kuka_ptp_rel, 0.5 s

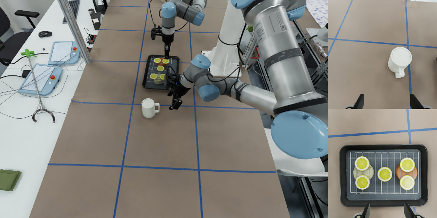R joints 24 -25 82 -104 106 77, 386 109 169, 0 0 -100, -7 -100 0, 68. L joints -32 -66 -128 -125 -88 -73, 366 501 177, 42 4 -91, 8 -100 0, 87. Camera 374 1111 1008, 2 -56 -83, -100 -3 0

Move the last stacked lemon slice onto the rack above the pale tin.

R: PTP_REL {A1 0.00, A2 -0.11, A3 0.16, A4 -0.06, A5 -0.01, A6 0.01}
R: GRIP(67.5)
L: GRIP(87.6)
